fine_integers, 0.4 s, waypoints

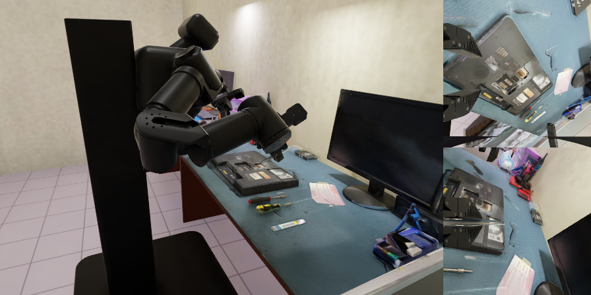R 282 -221 158, 52 64 -57, 26 -76 -60, 11. L 286 179 143, -5 -68 -73, -67 -52 53, 58. Camera -247 -1026 500, 36 88 -32, 93 -38 0
28236,-22100,15782,-22982,-707,-7834,1079,28622,17895,14342,22412,-8914,2838,5834

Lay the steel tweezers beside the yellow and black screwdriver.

24759,-31043,10273,-27692,-291,-7409,0,27410,26393,9341,25927,-11183,1457,5934
